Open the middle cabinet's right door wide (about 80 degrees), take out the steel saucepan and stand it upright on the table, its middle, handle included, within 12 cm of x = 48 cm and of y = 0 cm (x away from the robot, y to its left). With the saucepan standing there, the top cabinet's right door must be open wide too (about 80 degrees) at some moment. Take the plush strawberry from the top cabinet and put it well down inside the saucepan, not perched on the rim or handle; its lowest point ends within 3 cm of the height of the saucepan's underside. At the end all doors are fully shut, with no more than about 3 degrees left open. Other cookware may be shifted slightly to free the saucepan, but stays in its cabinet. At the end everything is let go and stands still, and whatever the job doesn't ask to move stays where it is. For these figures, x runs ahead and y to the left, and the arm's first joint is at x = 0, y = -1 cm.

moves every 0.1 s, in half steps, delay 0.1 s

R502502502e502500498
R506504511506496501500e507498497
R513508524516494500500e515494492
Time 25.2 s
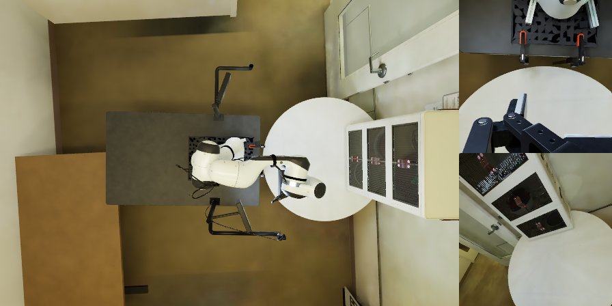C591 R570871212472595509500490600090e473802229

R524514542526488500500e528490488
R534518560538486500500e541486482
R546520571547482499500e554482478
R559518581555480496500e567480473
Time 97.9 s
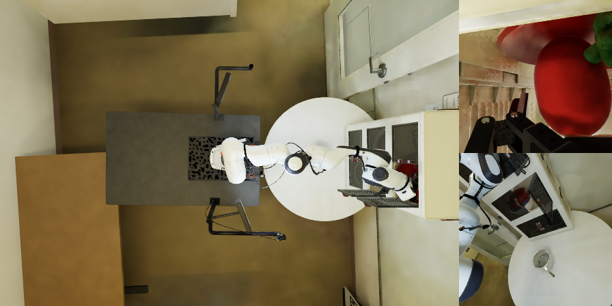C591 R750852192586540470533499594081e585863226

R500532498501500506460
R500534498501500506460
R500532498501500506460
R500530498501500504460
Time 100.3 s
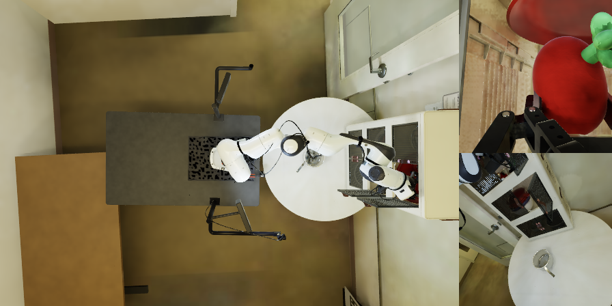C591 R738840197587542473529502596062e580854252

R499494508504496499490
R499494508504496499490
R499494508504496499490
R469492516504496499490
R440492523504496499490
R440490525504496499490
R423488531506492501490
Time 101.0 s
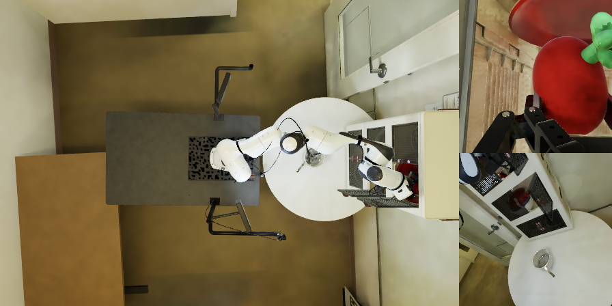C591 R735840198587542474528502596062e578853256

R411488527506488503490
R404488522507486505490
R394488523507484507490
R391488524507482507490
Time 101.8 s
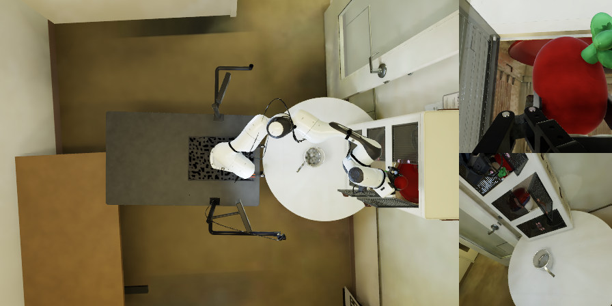C591 R711841205586549484517503599062e561842277

R404502522506486503490
R399508524506488503490
R399512524506488501490
R400518522506490501490
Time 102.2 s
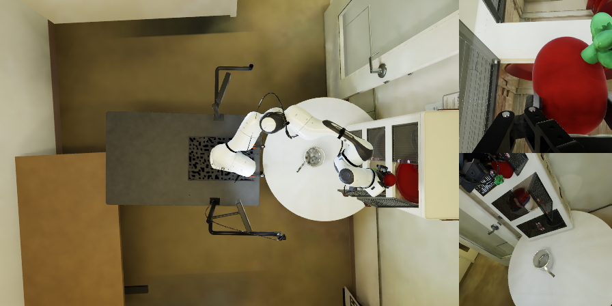C591 R699845209584553489511503599062e553838283

R425506515506492499490
R427506514506492499490
R427508514504492499490
R421512515504492499490
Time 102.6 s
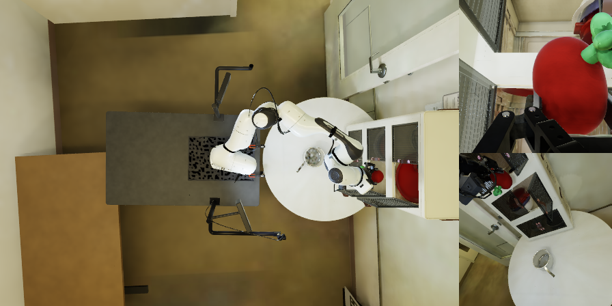C591 R688852212582557493507503600062e544837289

R440500509505494497490
R444506512505494497490
R446514512505492497490
R444522512505492497490
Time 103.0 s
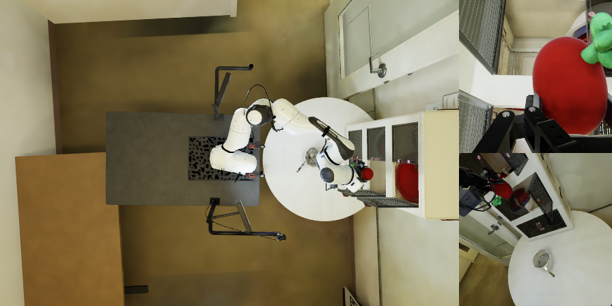C591 R679859214580560495504503600062e537836293

R446530512505492497490
R449536515503492496490
R456536514503494496490
R464542513502494498490
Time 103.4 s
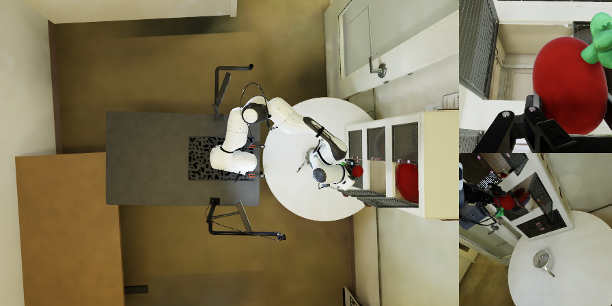C591 R671870217578563500499502600062e531836295

R472550512502494498490
R478552509500496498490
R485556508500496498490
R489556506500496498490
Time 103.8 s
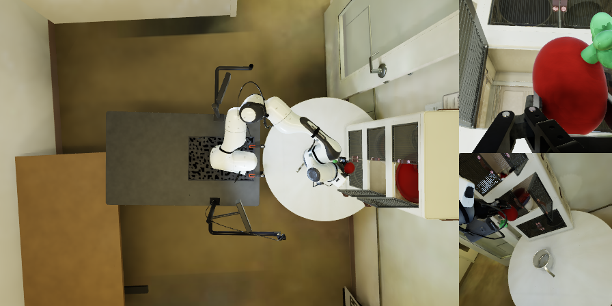C591 R665882221575566504494501600062e528837297

R491558507500496498490
R498530500
R500530500501498496490
R502534500501498496490
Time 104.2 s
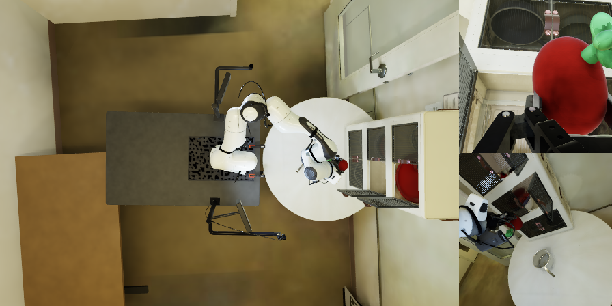C591 R662896224572569507490501599062e528839299

R502548502501498496490
R505532495
R507536493499500496490e516508498
R509540491499498496490e521508497
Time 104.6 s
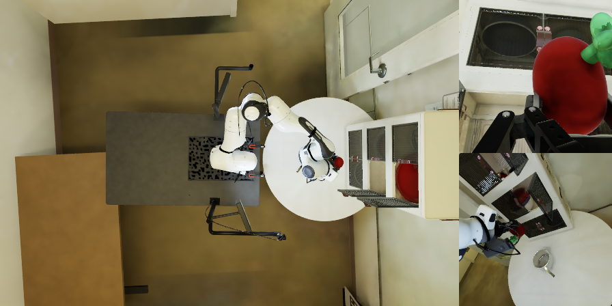C591 R660907227570571509486500599062e529841299

R509552491499498496490
R512532486
R513536484501502496490
R512540486501502496490
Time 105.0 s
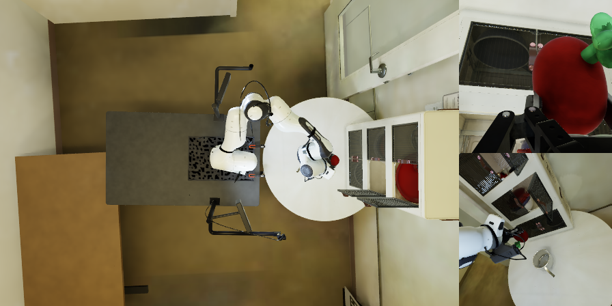C591 R658918230567573512482500598062e530843300

R512552490501500496490
R514536486
R514538486499500496490
R516542486499500496490
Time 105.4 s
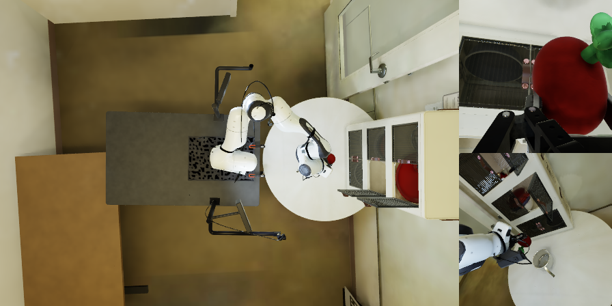C591 R656929232565575514480500598062e533845300

R516554490500500498490
R520538487
R522540487501500496490
R526544488501500496490
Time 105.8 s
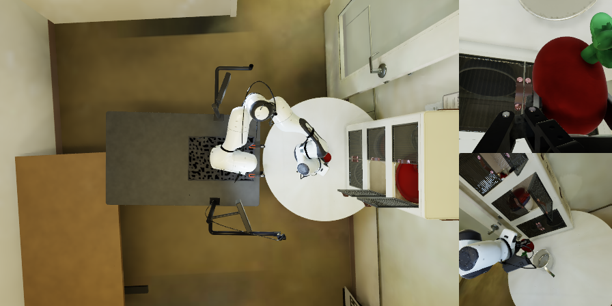C591 R654940233562577515477499597062e535849301

R524556489501498496490
R526564486
R529562482
R531552478499504494490
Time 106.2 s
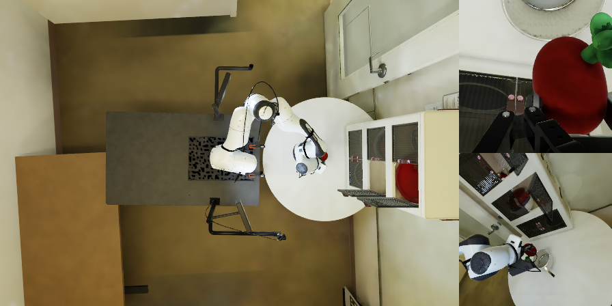C591 R653952236560578518474498597062e538853301

R532530476499504494490
R534518475499506492490
R536510473499506492490
R534508475499506490490e530512486
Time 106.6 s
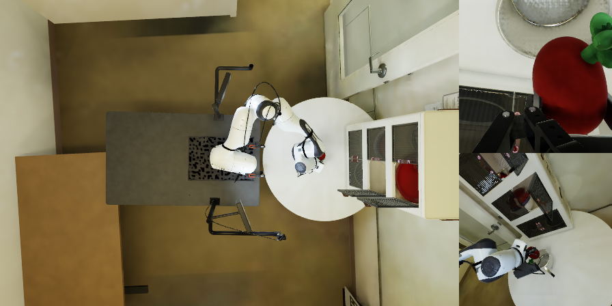C591 R652961236559579517473499596062e541858301

R534504473499506490490e530510486
R535500471501506490490
R535498469499508492490
R535496471499508492490
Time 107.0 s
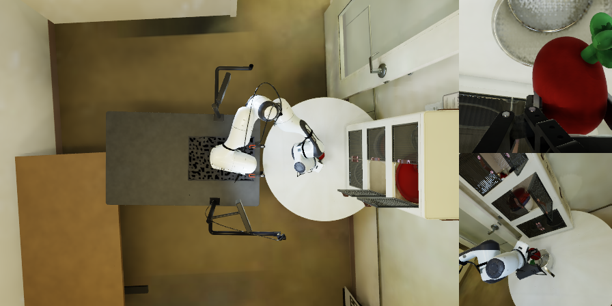C591 R652965237559579518472499596062e542860301

R533498470499508492490
R533496470499508492490
R531490470499508492490
R533484470499508490490
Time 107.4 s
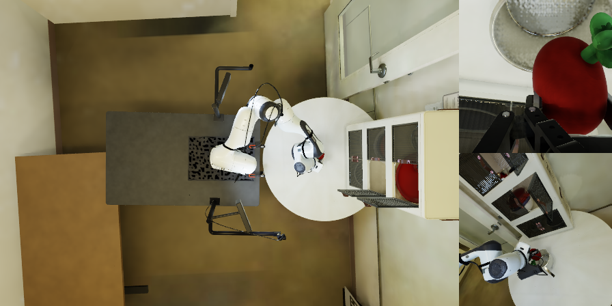C591 R653968237559579519472498596062e543862301

R533480470499508490490
R533480470499508490490
R531480470499508492490
R531480470499508492490
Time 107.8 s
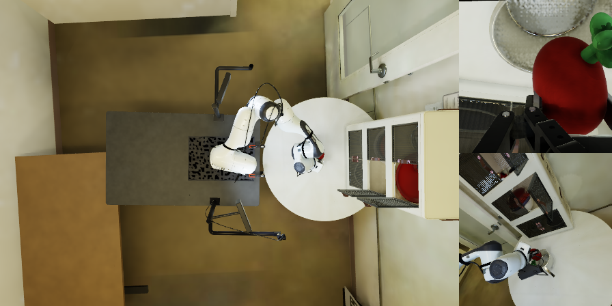C591 R653968237559579519472498596062e544862301

R531480470499508492490
R531480470499508492490
R531480470499508492490
R531480470499508492490
R526480472499508492490
R519484479499506494490
R512488488
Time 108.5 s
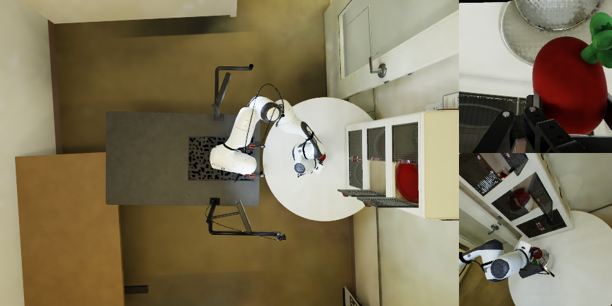C591 R655967234561577517475499597062e545862300

R507490495
R504490499
R504492501
R502492498
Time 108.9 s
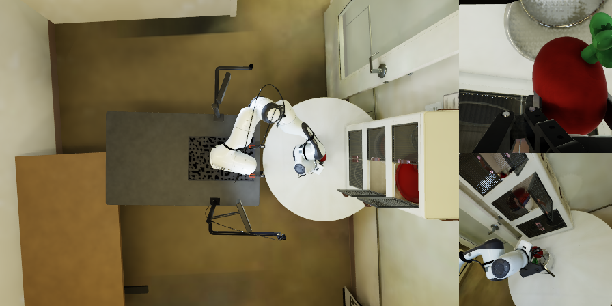C591 R656967233562577517475499597062e546862299

R502492500
R500492500
R500492500
R500492500
R500494500
R500494500
R500494502
R500494502
R500512500
R498532500
R498550498
R497566495
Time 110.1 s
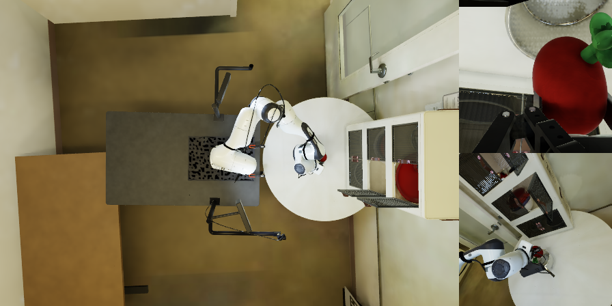C591 R657968233563576517476499597062e547863299

R499568494
R501564494
R503544496
R502538498
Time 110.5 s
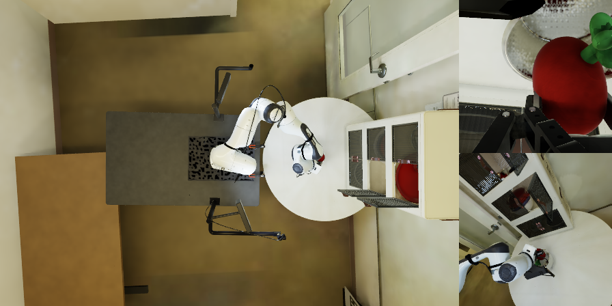C591 R656976233563576516476499597062e548868299

R502532498
R502532498e518506490
R500526498e516498488
R500524498
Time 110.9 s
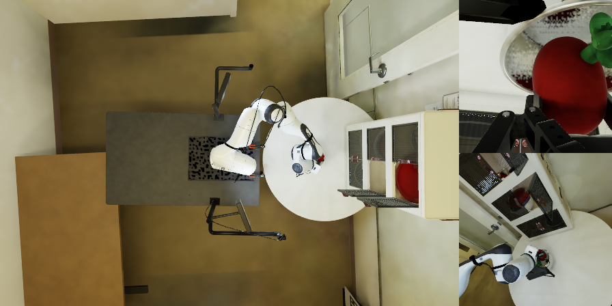C591 R656980233563576516475499597062e550871299

R500522498
R500524500
R498526500
R498526498
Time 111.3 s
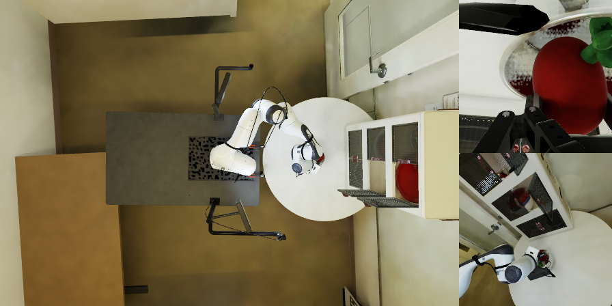C591 R657983233563576516475499597062e551872298

R498520498e514498490
R499514496e511494492
R498510498
R498506498
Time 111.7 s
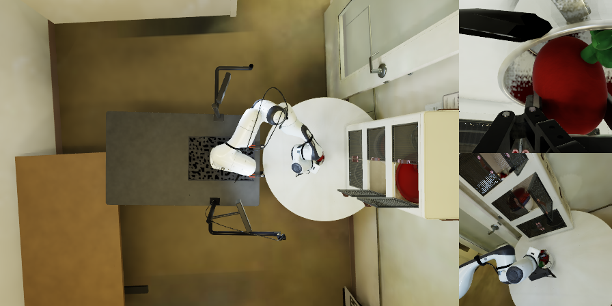C591 R657985232563576516475500597062e552872297

R498506500
R498506502
R496506501
R496506501
R496504499
R496504499
R496504499
R496504499
R496504499
R496504501
hold
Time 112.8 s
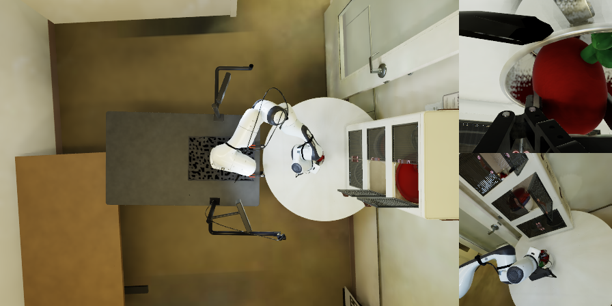C591 R657986232563576516475500597062e552872297

hold
R501498504
R501496504
R500496502
R500496502
R500496502
R500496502
R499496504
R499496504
R499498504
R498498502
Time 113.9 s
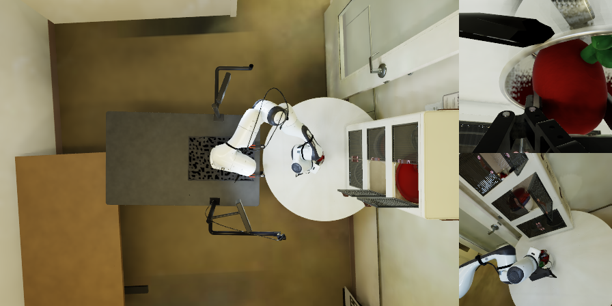C591 R657986232563576516476500597062e553872297

hold
hold
R498498502500500500522
R498498502500500500522
R498498502500500500522
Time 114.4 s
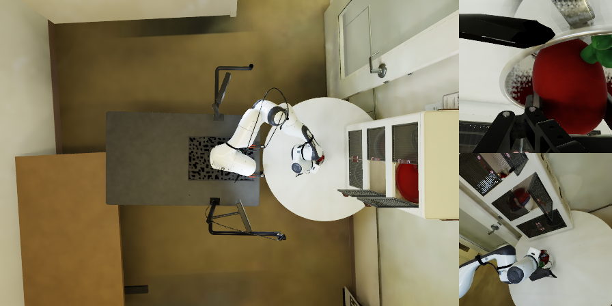C591 R657986232563576516476500597065e553872296

R498498502500500500514
R498500502500500500505
hold
hold
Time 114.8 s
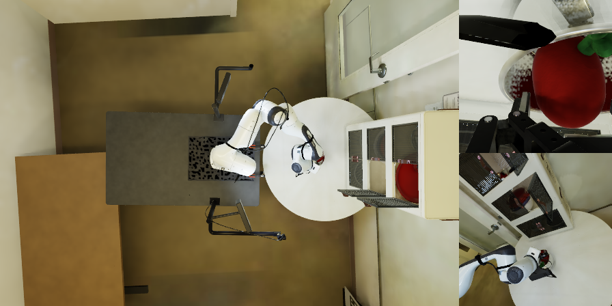C591 R657986232563576516476500597083e553871296

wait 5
R498460500
R498422498
R494390485510500501500
R488372474519500505500
R478374458537502510500
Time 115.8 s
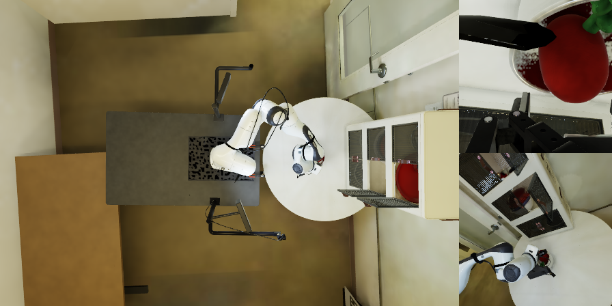C591 R658977230564575515476501597083e553866295

R470380443549504511500
R468386431557506510500
R471388425561506511500e561390386
R472388429563506511500e559398377
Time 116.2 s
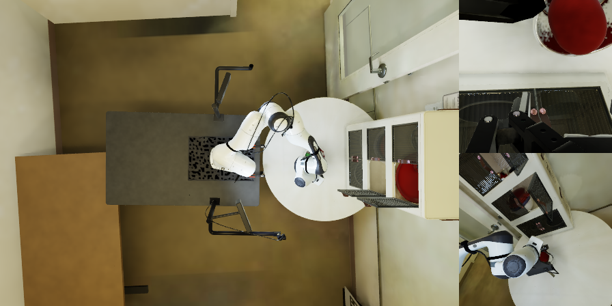C591 R656960220562573528478482596083e558853287

R475386436563506511500
R476386442563506511505
R478388444563504513505
R484388447562504515506
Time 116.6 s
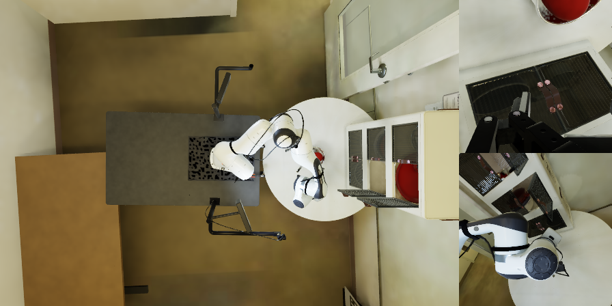C591 R653944206563563545482455588086e567841268

R490390444560502517500
R496388445560502519500
R500390445560500521500
R508388449559498523500
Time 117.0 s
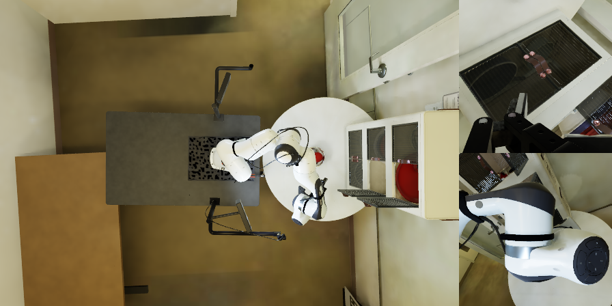C591 R652926193565548559484433572089e571834249

R513390451559496523500
R523390457559496525500
R528392460559494525500
R534394465559494527500
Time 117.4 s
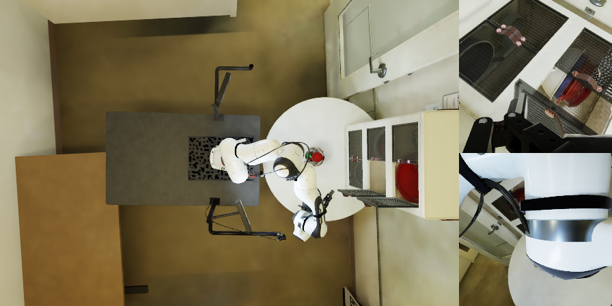C591 R655906180567532567486416553089e571830233

R537394465561492527500
R543396470561492527500
R548400473563492525500
R564412501559492527500
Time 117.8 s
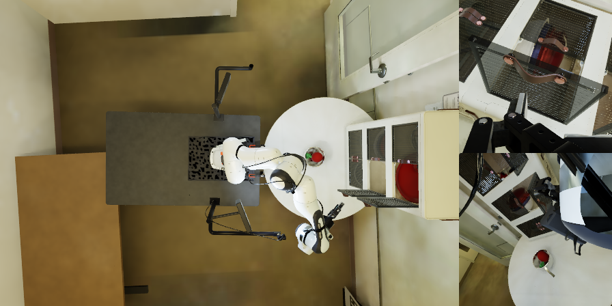C591 R661885170567515572488406531089e569829219

R577424528555490526500
R575452568545488527500
R569476595537488526500
R553504591528490526500
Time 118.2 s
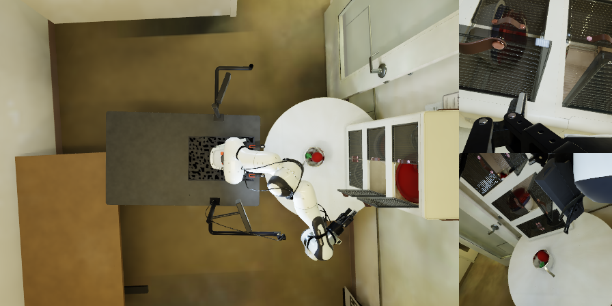C591 R670867168567500574489401510089e567828213

R537524603521494525500
R524538613517496525500
R512544611515498522500
R511546619515500522500
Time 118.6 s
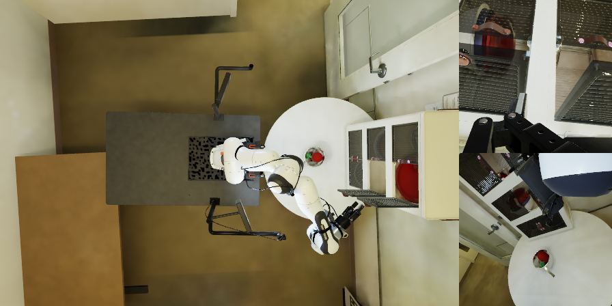C591 R676863178566497575490401505089e566825218

R510546623513502522500
R511544619509504520500
R521544620509504520500
R531542620510504518500
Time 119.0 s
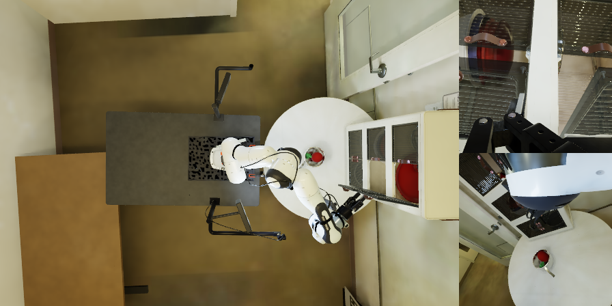C591 R679864191569497573492400503089e563821226

R532542612510502518500
R541544607508502517500
R549544604506502515500
R548544596506502515500
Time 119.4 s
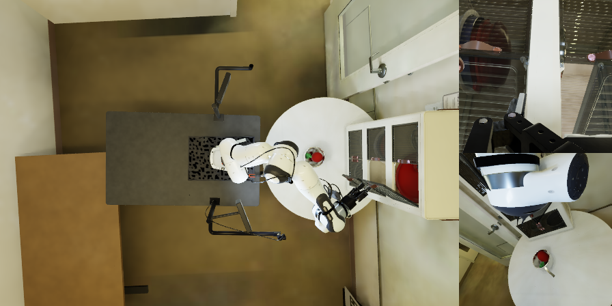C591 R686864203572497569493400502089e560818233

R559544596506502515500e508512542
R567544593506502515500e515518539
R568542585506502515500
R573540578504502515500
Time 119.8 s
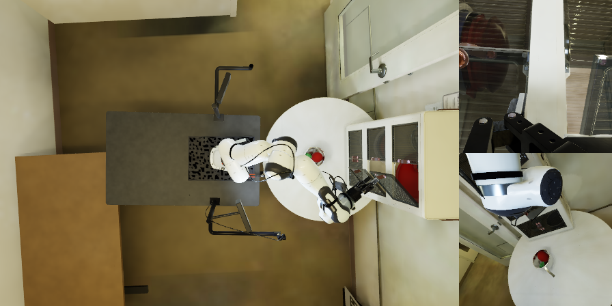C591 R694864211575496566493400501089e560818237

R573542567504500515500
R570546561504498517500
R561554555504496517500
R555560551503496519500
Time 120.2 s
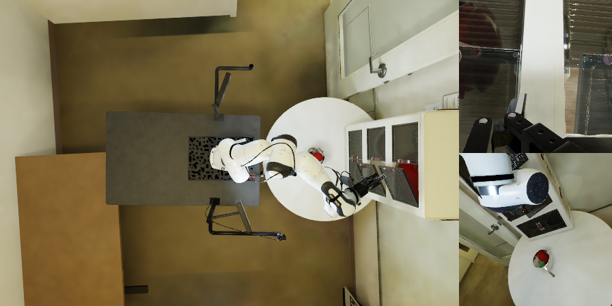C591 R703861216578494562492400501089e561819239

R552564546503494519500
R546564543505494519500
R539564540505494519500
R535564539505494519500
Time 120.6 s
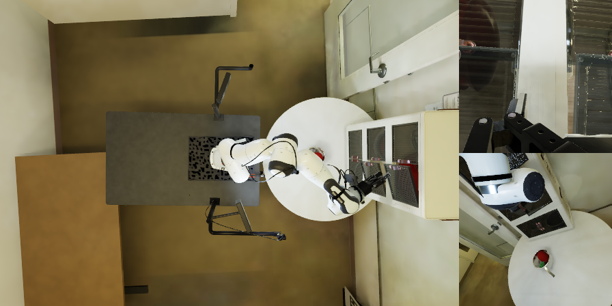C591 R708861217579494560491400502089e563821240

R535566539505492519500
R535566539505492519500
R537566540505492519500
R535566539505494519500
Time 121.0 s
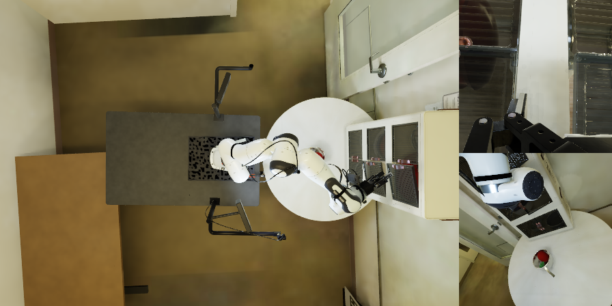C591 R710861217580494560492400502089e564822240

R529568539505492519500
R524568540503492519500
R518568539503492519500
R517568539505492519500
